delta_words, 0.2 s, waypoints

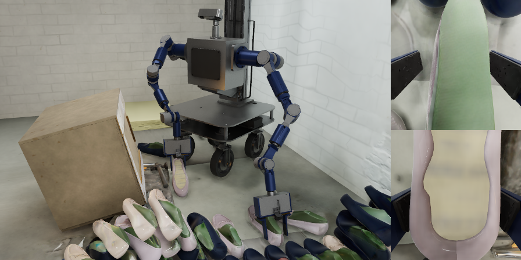R -100 881 1781, 2 100 -10, -98 0 -19, 68. L 346 929 1235, 11 94 -33, -95 0 -30, 86. Camera 960, 0 34 94, 100 0 0

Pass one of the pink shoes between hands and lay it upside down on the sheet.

R down 4 near 2 tipaway 1 close 38 L down 2 tipaway 0
